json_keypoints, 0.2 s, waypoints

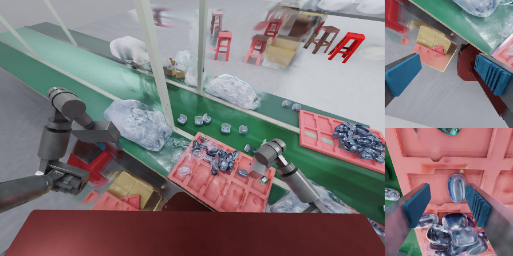R 302 -311 93, 5 -3 -100, -86 50 -6, 48. L 342 389 266, -3 0 -100, 2 -100 0, 74. Base. Camera 59 1 814, 58 1 -81, 1 -100 -1
{"right": {"points": [296.1, -306.5, 212.6, 331.3, -327.4, 94.9, 272.9, -293.8, 90.8]}, "left": {"points": [345.6, 388.9, 385.5, 343.0, 341.8, 265.6, 341.6, 435.8, 265.5]}, "base": [0.0, 0.0, 0.000]}

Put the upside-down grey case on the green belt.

{"right": {"points": [289.1, -283.3, 201.9, 324.8, -302.0, 84.0, 265.0, -271.4, 80.2]}, "left": {"points": [345.5, 389.0, 385.6, 343.0, 341.7, 265.7, 341.6, 435.7, 265.5]}}
